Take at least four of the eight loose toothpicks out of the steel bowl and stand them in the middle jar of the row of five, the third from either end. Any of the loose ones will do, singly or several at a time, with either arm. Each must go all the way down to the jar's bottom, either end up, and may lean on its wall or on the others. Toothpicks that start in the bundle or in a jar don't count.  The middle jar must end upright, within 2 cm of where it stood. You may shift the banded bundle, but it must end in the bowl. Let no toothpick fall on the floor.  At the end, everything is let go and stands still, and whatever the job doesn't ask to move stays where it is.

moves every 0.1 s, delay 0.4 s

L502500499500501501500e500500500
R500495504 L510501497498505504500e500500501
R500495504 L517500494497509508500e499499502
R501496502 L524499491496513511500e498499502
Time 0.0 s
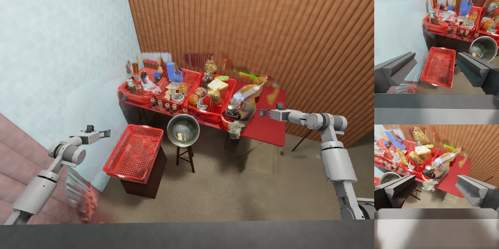C553 R606683412498567574600501503075e614638272 L376700395499568573600503499075e375640254 E500552

R501497502 L530498487495517514500e497499504
R500497502 L533498483494520517500e496498504
R500498501 L536499478493523520500e496498505
L538498472492526522500e496498506
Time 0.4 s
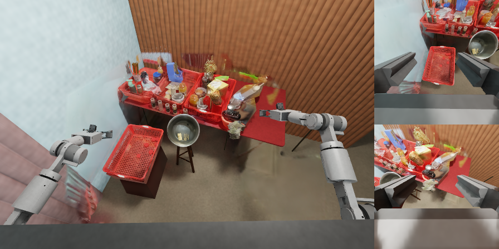C553 R606683412498567574600501503075e614638272 L382699393500571571598514486075e375640255 E500552

L536497467492528523500e496498506
L535497462492530524500e496498505
L531498457492531525500e496498505
L526497453492531526500e496498506
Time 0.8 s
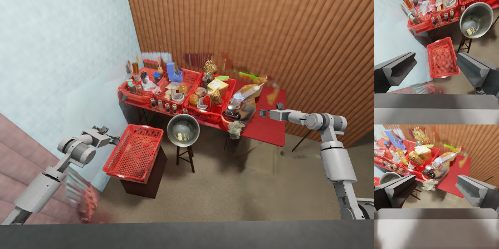C553 R606683412498567574600501503075e614638272 L397697384501578562579538452075e373639258 E500552

L521496451491532526500e497498506
L518495449491532525500e498498506
L511495449491531524500e498498505
L507494449491531524500e498498504
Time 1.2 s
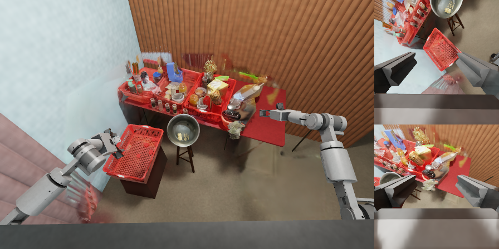C553 R606683412498567574600501503075e614638272 L410695366496585553530552420075e371638260 E500552

L501493452491529522500e499499504
L498492454491527521500e499499503
L495492459492524519500e500499503
L493493464493521517500e499499502
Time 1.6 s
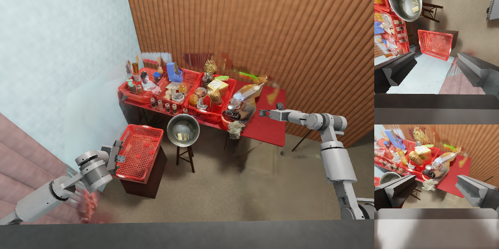C553 R606683412498567574600501503075e614638272 L414693344485588545470539413075e369637263 E500552

L493493470494518514500e500499501
L494494476494514511500e500500500
L496496483496510508500e501500500
L499498490498506504500e500500500
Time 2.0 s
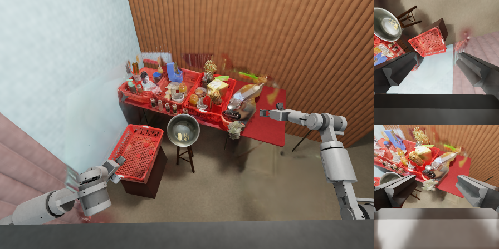C553 R606683412498567574600501503075e614638272 L412689327475588541432514428075e368637264 E500552

L501500496499503501500e500500500
L502501499
L502501499
L502501499
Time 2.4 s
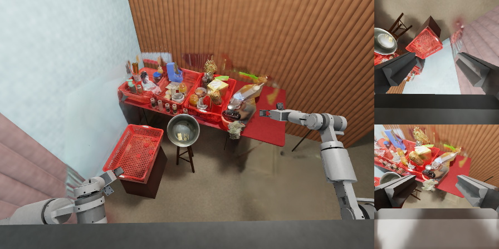C553 R606683412498567574600501503075e614638272 L409687319470587540421501439075e368636264 E500552

L502501499
L502500499
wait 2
R500507500e500507500 L500507500e500507500
R500514500e500514500 L500514500e501514500
R500518500e500518500 L500518500e501518500
R500518500e500518500 L500518500e501518500
R500518500e500518500 L500518500e501518500
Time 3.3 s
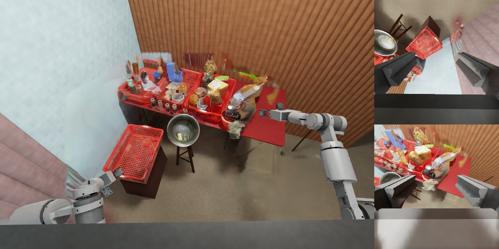C553 R606683412498567574600501503075e614639272 L409687319470587540420500440075e368637264 E500552

R500518500e500518500 L500518500e501518500
R500517500e500517500 L500518500e500517500
R500518500e500517500 L500518500e501517501
R500518500e500518500 L500518500e501518501
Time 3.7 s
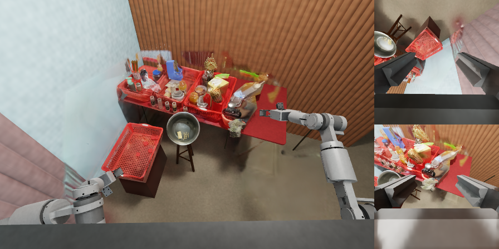C553 R606683412498567574600501503075e614638272 L409687319470587540420500440075e368636264 E500552

R500518500e500518500 L500518500e501518500
R500518500e500517500 L500518500e501518500
R499518500e500517500 L500518500e501518500
R499518500e500518500 L500518500e501518500
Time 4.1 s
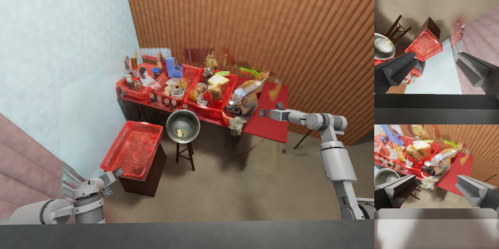C553 R606683412498567574600501503075e614638272 L409687319470587540420500441075e368636264 E500552

R500518500e500518500 L500518500e501518500
R500518500e500518500 L500518500e501518501
R500518500e499517500 L501517500e501517501
R500517500e500517500 L500518500e501517500
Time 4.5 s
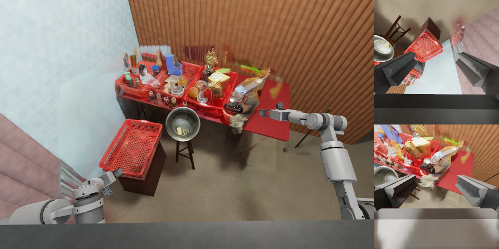C553 R606683412498567574600500503075e614638272 L409687319470587540420500441075e368636264 E500552

R500517500e500518500 L500518500e500518500
R500518500e500518500 L500518500e501518500
R499518500e500518500 L500518500e501518500
R499518500e500518500 L500518500e501518500
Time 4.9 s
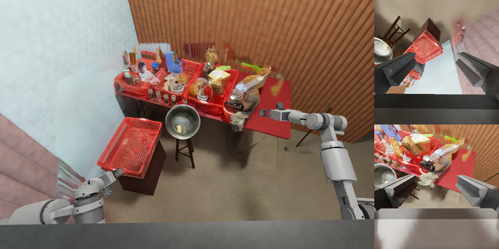C553 R606683412498567574600500503075e614638272 L409687319470587540420500441075e368636264 E500552

R500518500e500518500 L500518500e500518500
R500518500e500517500 L500518500e500517501
R500518500e499517500 L500518500e500517501
R500518500e499518500 L500517500e501518500
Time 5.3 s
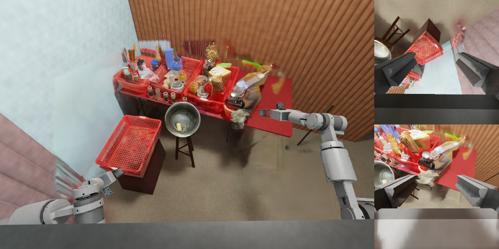C553 R606683412498567574600500503075e614638272 L409687319470587540420500441075e368636264 E500552

R500518500e500518500 L500517500e501518500
R500518500e500518500 L500518500e501518500
R499518500e500518500 L500518500e501518500
R499518500e500518500 L500518499e501518500
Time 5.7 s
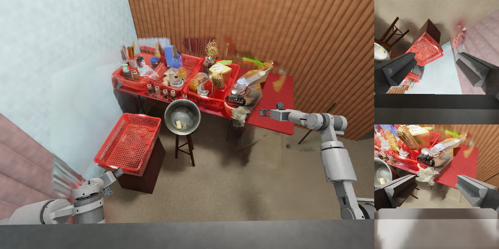C553 R606683412498567574600500503075e614638272 L409687319470587540420500441075e368636264 E500552

R500518500e500518500 L500518500e501518500
R500518500e500517500 L500518500e501518501
R500518500e500517500 L500518500e500517501
R500517500e500517500 L500518500e501517500
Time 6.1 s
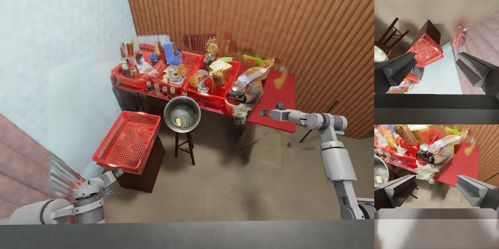C553 R606683412498567574600500503075e614638272 L409687319470587540420500441075e368636264 E500552

R500518500e500518500 L500518500e501518500
R500518500e500518500 L500518500e501518500
R500518500e500518500 L500518500e501518500
R500518500e500518500 L500518500e501518501
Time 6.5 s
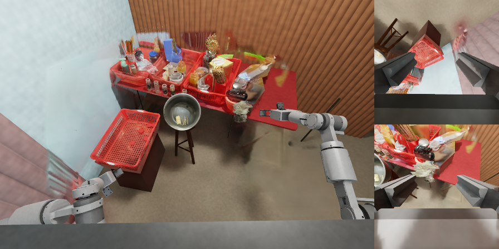C553 R606683412498567574600500503075e614638272 L409687319470587540420500441075e368636264 E500552

R499518500e500518500 L500518500e501518501
R499518500e500517500 L500518500e501517500
R500518500e500517500 L500518500e501517500
R500512500e500512500 L501511500e501512501
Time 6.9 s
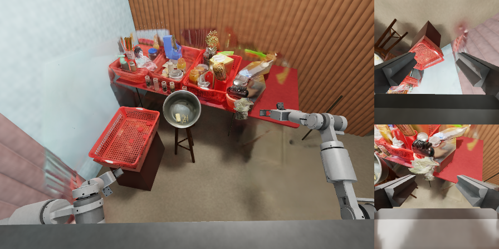C553 R606683412498567574600500503075e614638272 L409687319470587540420500441075e368636264 E500552

R500506501e499506501 L500506500e501506501
R500502501e500503501 L500503500e501504500
R500502500e500504500 L500503500e501505501
R500503500e500506500 L500503500e502506501
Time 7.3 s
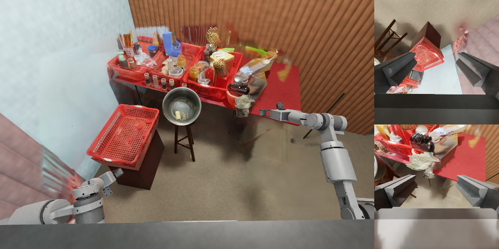C553 R606683412498567574600501503075e614638272 L409687319470587540420500441075e368636264 E500552

R499504500e500504500 L500504500e501505501
R500503500e500504500 L500503500e501504501
R500503500e500505500 L500503500e501505501
R500503500e500505500 L500503500e502506501
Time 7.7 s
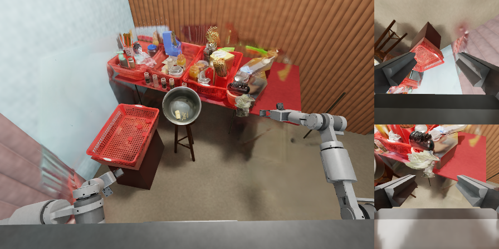C553 R606684412498567574600500503075e614638272 L409687319470587540420500441075e368636264 E500552

R500505500e500504500 L500503500e501504501
R500503500e500503500 L500503500e501503501
R500503500e500504500 L500503500e501504500
R499503500e500505500 L500503500e502505501
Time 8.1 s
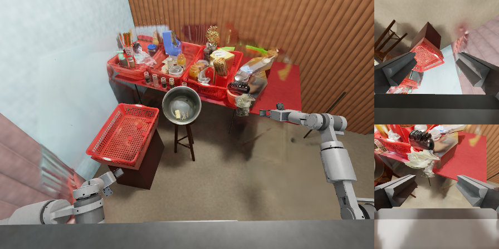C553 R606683412498567574600500503075e614638272 L409687319470587540420500441075e368636264 E500552

R499502500e500506501 L500503500e502506501
R500504500e500505500 L500504500e501505501
Re500503500 L500502499e501503501
Re500503500 Le501503501
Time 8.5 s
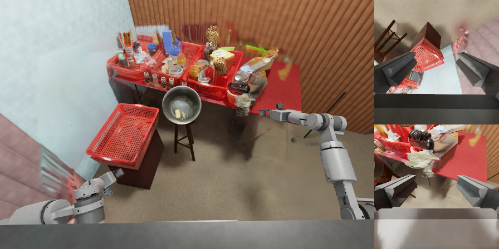C553 R607684412498567574600500503075e614638272 L409687319470587540420500441075e368636264 E500552

Re500502500 Le502503501
Re500502500 Le502503501
Re500502500 Le502503501
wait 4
B504502494
B509504488
B513505483
B516507481
B517507479
B518507478
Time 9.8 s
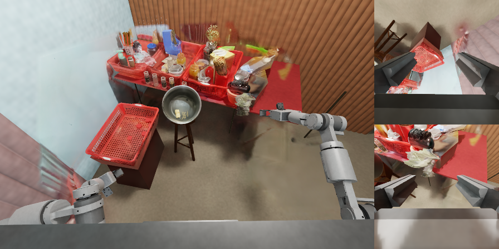C553 R606683412498567574600500503075e615638272 L409687319470587540420500441075e368636265 E500552

B518507478
B518507478
B518508478
B518508478
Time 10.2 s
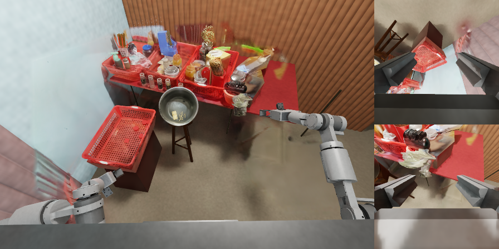C553 R606683412498567574600500503075e614638272 L409687319470587540420500441075e368636264 E500552

B518508478
B518507478
B517507478
B517507478
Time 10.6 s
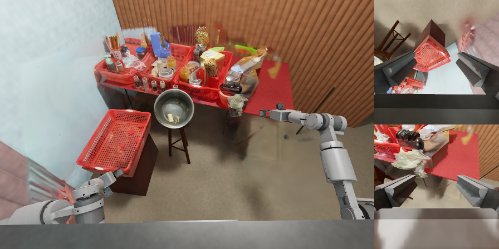C553 R606683412498567574600500503075e615638272 L409687319470587540420500441075e368636264 E500552

B517507478
B517508478
B518508478
B518508478
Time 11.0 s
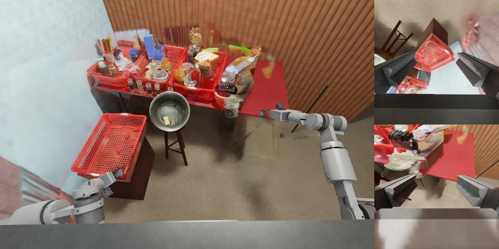C553 R606683412498567574600500503075e614638272 L409687319470587540420500441075e368636264 E500552

B518508478
B518507477
B517507477
B517507478
